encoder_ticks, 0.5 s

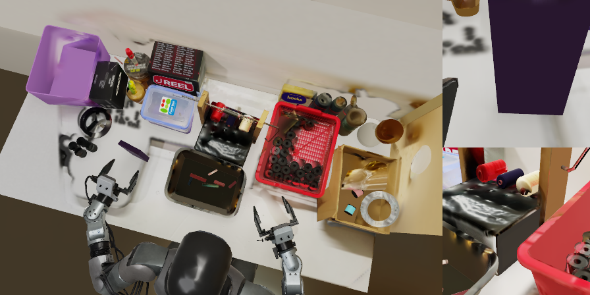R joints 15 -44 3 -36 35 -4 20, 238 -112 171, 78 63 -5, 63 -78 0, 81. L joints 26 34 37 -3 -41 -2 -41, 196 349 94, 96 -9 -26, -10 -100 0, 80. Camera 150 0 1237, 18 7 -98, 34 -94 0
2220,1553,2083,1640,2451,1998,2272,81,2346,2429,2470,2019,1580,2026,1585,80

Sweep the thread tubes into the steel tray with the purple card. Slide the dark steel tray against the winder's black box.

done
